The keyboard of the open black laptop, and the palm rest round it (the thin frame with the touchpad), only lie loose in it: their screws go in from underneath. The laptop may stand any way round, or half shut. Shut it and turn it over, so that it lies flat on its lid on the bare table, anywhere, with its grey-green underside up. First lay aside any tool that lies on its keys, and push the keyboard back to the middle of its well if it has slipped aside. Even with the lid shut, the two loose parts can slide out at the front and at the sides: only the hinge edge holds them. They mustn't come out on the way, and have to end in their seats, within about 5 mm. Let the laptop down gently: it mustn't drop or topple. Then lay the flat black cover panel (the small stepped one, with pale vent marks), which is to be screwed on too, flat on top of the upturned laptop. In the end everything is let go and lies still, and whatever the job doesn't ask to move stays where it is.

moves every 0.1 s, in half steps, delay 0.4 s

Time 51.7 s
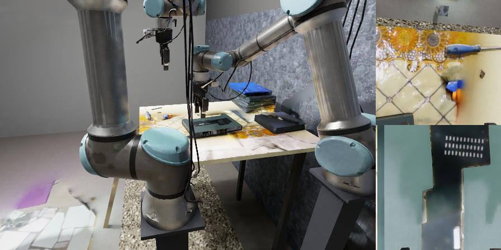C524 R515596493500600499532499405075 L473542510496598519477480595072

R500482500
R500488500
R500492500
hold
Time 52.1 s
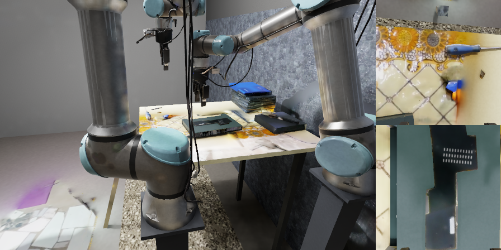C524 R515583493500600499532499405075 L473542510496598519477480595072

hold
hold
hold
hold
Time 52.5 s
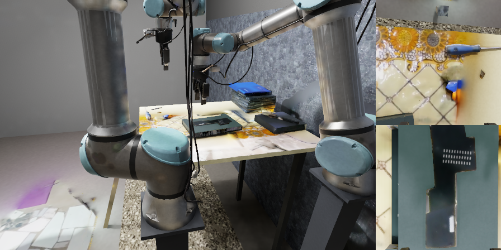C524 R515581493500600500532500405075 L473542510496598519477480595072

hold
hold
hold
hold
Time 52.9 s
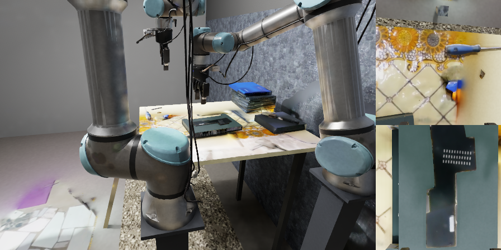C524 R515581493500600500532500405075 L473542510496598519477480595072

hold
hold
hold
hold
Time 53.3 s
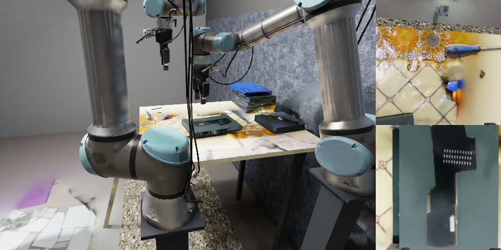C524 R515581493500600500532500405075 L473542510496598519477480595072

hold
hold
hold
hold
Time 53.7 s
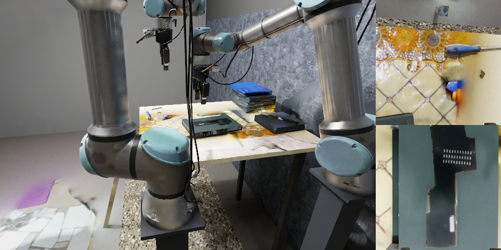C524 R515581493500600500532500405075 L473542510496598519477480595072

done
